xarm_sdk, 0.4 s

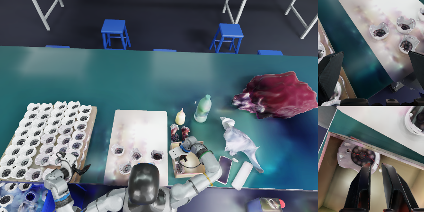R 238 -161 101, -19 29 -94, 88 47 -3, 13. L 169 334 232, 70 -43 -57, -51 -86 2, 82. Camera -148 -29 1180, 57 -1 -82, 1 -100 2
right.set_servo_cartesian([237.8, -161.3, 101.5, -178.0, -20.0, 117.1])
right.set_gripper_position(137)
left.set_servo_cartesian([168.5, 334.5, 231.9, 177.8, -55.1, -28.9])
left.set_gripper_position(850)

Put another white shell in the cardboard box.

right.set_servo_cartesian([239.8, -158.6, 105.3, -178.5, -20.6, 116.9])
right.set_gripper_position(131)
left.set_servo_cartesian([168.6, 334.4, 232.0, 177.9, -55.1, -29.0])
